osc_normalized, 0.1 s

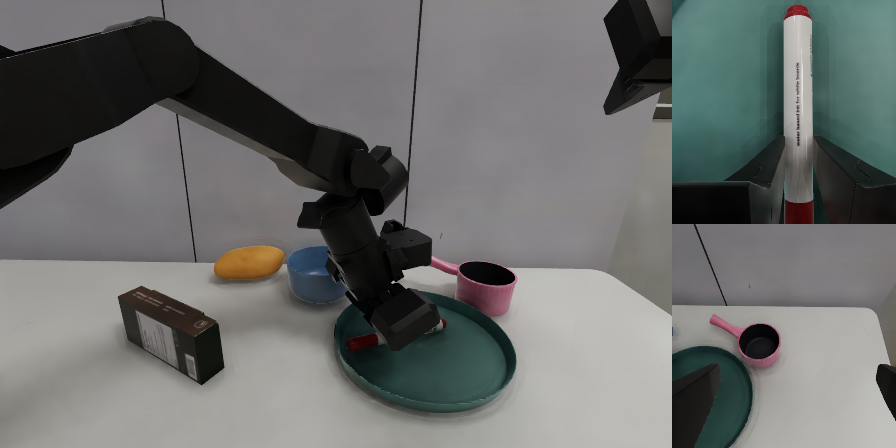R 354 -297 307, 76 0 -65, 0 -100 0, 86. L 413 -81 25, 12 -39 -91, -93 -36 3, 12. Camera 18 -4 312, 94 -1 -34, 0 -100 1

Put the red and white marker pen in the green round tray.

[0.000, 0.000, 0.000, 0.000, 0.000, 0.000, -1.00, -0.006, -0.020, 0.027, 0.000, 0.000, 0.000, 1.00]
